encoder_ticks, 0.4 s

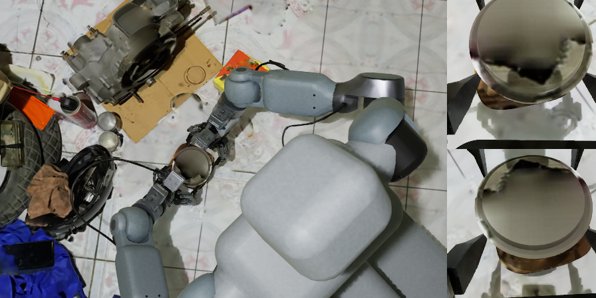R joints -53 62 -14 79 -14 -3 -57, 301 -1 83, -8 65 -76, 99 13 0, 95. L joints 67 -55 2 -88 11 8 49, 291 66 82, 10 -64 -76, -99 -15 0, 96. Camera 78 116 1739, 12 -11 -99, -69 -72 0
1449,2756,1888,2948,1888,2008,1396,95,2812,1419,2076,1048,2174,2144,2601,96

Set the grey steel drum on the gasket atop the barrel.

1467,2776,1886,2920,1893,2023,1390,84,2791,1403,2079,1070,2170,2128,2607,85
